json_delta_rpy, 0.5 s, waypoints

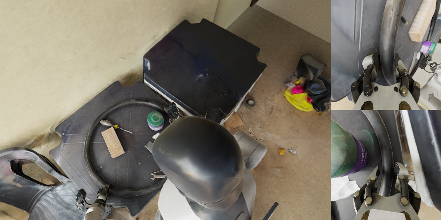R 406 -272 21, 67 -9 -74, -14 -99 0, 40. L 361 274 29, 51 -48 -71, 24 -72 65, 39. Camera 59 127 1198, 32 -31 -90, -69 -72 0

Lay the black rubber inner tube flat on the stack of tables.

{"right": {"position": {"x": 0.1, "y": -0.3, "z": -2.1}, "rotation": {"roll": -0.2, "pitch": -0.3, "yaw": -0.2}, "grip": 0.00}, "left": {"position": {"x": 0.4, "y": 2.4, "z": -2.2}, "rotation": {"roll": 0.5, "pitch": -0.1, "yaw": 0.3}, "grip": 0.00}}
